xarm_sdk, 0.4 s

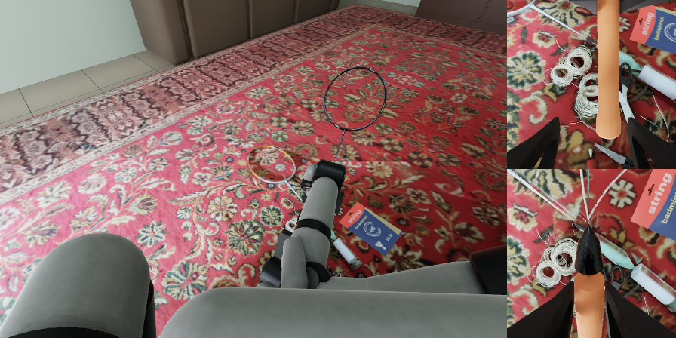R 520 -122 155, 33 -14 -94, -38 -93 0, 26. L 406 -55 145, 69 -30 -66, -40 -92 0, 58. Base. Camera 62 55 795, 69 4 -72, 4 -100 -2
right.set_servo_cartesian([519.9, -122.3, 155.5, 179.7, -20.7, -22.1])
right.set_gripper_position(241)
left.set_servo_cartesian([406.4, -55.5, 145.3, 179.8, -48.8, -23.3])
left.set_gripper_position(547)
base.move(0.0, 0.0, 0.0)

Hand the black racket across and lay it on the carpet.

right.set_servo_cartesian([524.0, -116.5, 156.8, 180.2, -21.6, -23.6])
right.set_gripper_position(0)
left.set_servo_cartesian([404.3, -59.8, 144.1, 179.6, -48.9, -23.2])
left.set_gripper_position(544)
